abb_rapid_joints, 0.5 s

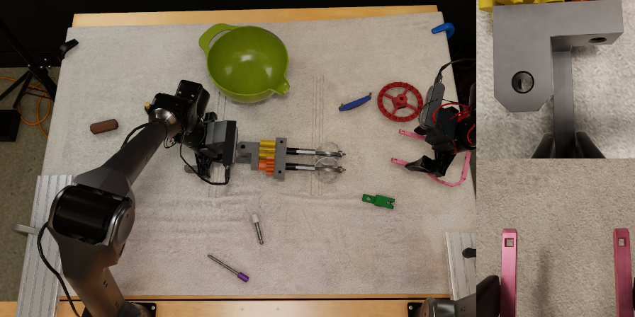R joints -12 97 -63 58 -29 -82, 338 -289 69, 15 46 -87, 94 -34 -2, 78. L joints -16 110 -69 50 24 77, 349 112 18, -4 -42 -91, -100 9 0, 12. Camera -33 17 968, 37 6 -93, 0 -100 -7
T_ROB_R: MoveAbsJ [-12.4,97.3,-63.2,57.7,-29.0,-81.5], vmax, fine, tool0;
T_ROB_R: g_MoveTo 78.3;
T_ROB_L: MoveAbsJ [-15.5,109.7,-69.2,50.2,23.9,76.6], vmax, fine, tool0;
T_ROB_L: g_MoveTo 11.8;

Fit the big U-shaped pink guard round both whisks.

T_ROB_R: MoveAbsJ [0.0,93.5,-64.8,58.3,-27.9,-73.1], vmax, fine, tool0;
T_ROB_R: g_MoveTo 37.1;
T_ROB_L: g_MoveTo 0.0;
